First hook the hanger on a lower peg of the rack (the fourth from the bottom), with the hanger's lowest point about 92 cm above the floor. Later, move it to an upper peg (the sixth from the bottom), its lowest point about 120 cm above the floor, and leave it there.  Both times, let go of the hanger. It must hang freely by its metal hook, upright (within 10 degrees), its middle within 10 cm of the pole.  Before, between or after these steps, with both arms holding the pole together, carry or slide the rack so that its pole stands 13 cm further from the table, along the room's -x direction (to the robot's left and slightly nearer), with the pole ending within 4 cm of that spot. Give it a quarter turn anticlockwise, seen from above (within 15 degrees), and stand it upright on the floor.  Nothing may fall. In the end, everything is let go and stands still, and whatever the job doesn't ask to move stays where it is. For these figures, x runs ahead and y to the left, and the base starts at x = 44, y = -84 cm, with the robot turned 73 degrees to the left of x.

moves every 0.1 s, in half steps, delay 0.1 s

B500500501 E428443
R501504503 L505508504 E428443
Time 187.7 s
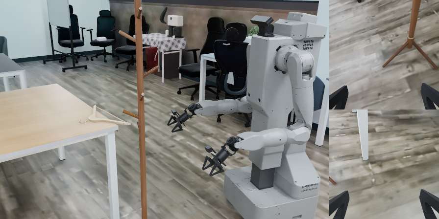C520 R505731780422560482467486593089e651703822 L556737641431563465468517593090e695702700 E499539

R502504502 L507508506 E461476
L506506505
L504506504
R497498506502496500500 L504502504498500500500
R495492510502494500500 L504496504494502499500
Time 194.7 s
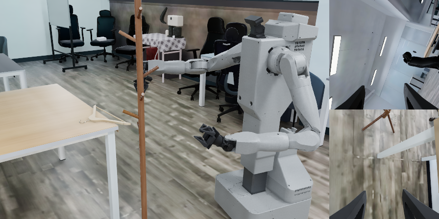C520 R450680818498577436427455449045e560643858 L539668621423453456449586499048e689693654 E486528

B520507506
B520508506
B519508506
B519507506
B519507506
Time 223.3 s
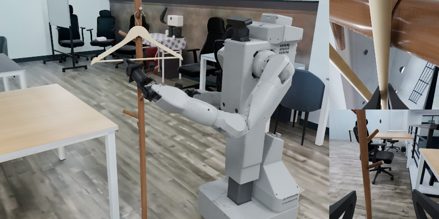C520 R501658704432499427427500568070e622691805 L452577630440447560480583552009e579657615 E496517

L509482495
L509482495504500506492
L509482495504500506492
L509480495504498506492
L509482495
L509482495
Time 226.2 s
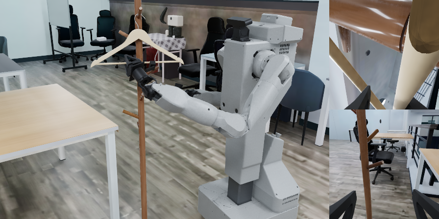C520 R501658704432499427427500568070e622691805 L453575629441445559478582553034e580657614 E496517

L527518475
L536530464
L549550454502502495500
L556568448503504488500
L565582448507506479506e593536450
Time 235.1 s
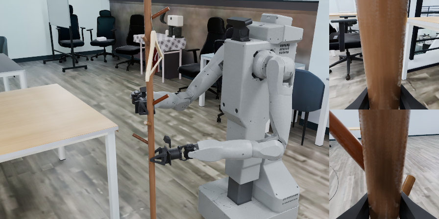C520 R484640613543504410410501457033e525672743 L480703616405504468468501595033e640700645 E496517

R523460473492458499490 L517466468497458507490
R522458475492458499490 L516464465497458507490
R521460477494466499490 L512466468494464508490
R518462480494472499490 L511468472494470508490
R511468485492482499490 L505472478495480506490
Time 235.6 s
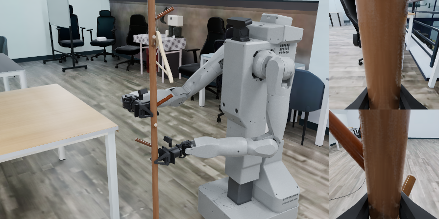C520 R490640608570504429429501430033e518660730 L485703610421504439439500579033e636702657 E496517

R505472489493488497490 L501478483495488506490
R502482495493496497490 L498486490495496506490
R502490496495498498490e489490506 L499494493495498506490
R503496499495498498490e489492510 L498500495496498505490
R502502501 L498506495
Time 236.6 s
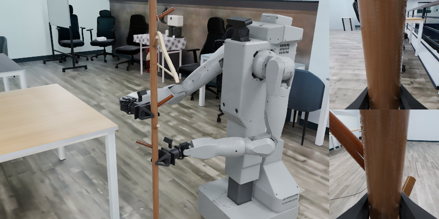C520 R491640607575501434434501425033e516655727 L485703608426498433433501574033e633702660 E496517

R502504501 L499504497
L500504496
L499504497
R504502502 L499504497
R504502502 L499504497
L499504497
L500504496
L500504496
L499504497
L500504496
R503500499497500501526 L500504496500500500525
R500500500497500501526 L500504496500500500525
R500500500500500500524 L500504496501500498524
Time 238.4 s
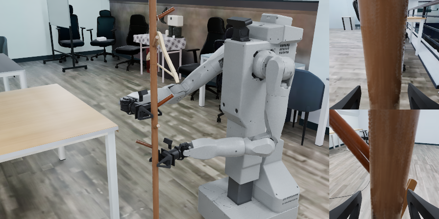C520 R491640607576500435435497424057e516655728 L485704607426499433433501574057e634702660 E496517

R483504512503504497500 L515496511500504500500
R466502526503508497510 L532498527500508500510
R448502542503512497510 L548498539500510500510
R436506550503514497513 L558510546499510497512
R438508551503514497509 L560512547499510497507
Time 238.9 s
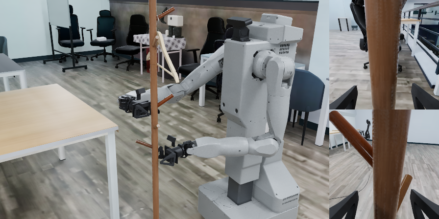C520 R486639611573500432432497427067e514655731 L490702612423498436436500577068e639702660 E496517

R455508537503510497508e483494538 L544506533500508500507
R469506525503506497500e484490530 L532502521
R481506513 L516500509
R487494505 L506496505
R494494499 L504496502
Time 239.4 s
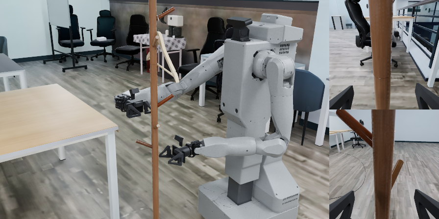C520 R478641618569500428428499431075e512655738 L498704619420500440440500580076e650703662 E496517

R496498500 L503496499
R496500500 L502494501
R496500500 L503494499
R496500500 L502496501
R496500500 L503496499
L503496499
L503496499
L503496499
L503496499
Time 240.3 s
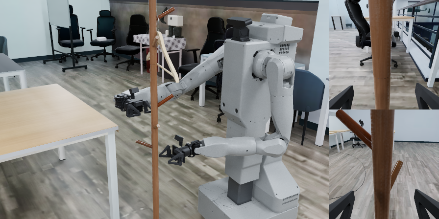C520 R478641618569500427427500431075e512655738 L498704619420500440440500580076e650703661 E496517

L500496500
L500496500
hold
hold
hold
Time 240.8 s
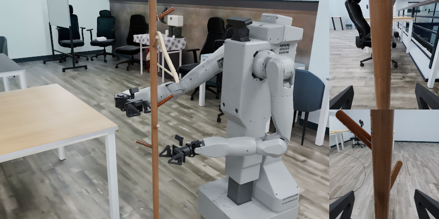C520 R478641618569500427427500431075e512655738 L498704619420499440440500580076e650703661 E496517

hold
hold
hold
hold
hold
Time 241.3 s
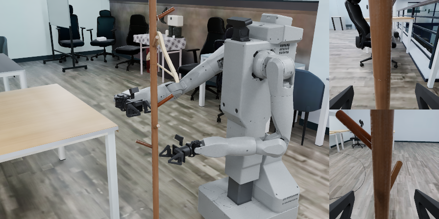C520 R478641618569500427427500431075e512655738 L498703619420499440440500580076e650703661 E496517

hold
hold
hold
hold
hold
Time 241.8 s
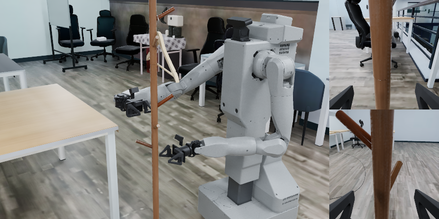C520 R478641618569500427427500431075e512655738 L498703619420499440440500580076e650703661 E496517

done
